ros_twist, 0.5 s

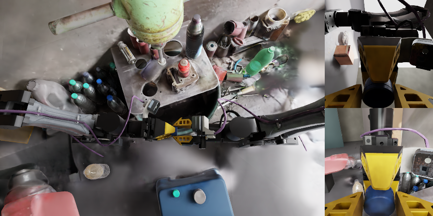R -22 5 215, 3 100 2, 100 -3 0, 29. L -19 21 211, -4 -100 1, 0 1 100, 29. Camera -126 -9 812, 29 10 -95, 2 -100 -9

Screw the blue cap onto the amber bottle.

right_twist: {linear: {x: 0.000, y: 0.000, z: 0.000}, angular: {x: 0.00, y: 0.00, z: 0.00}}
right_gripper: {position: 0.019}
left_twist: {linear: {x: 0.000, y: 0.000, z: 0.000}, angular: {x: 0.00, y: 0.00, z: 0.00}}
left_gripper: {position: 0.021}
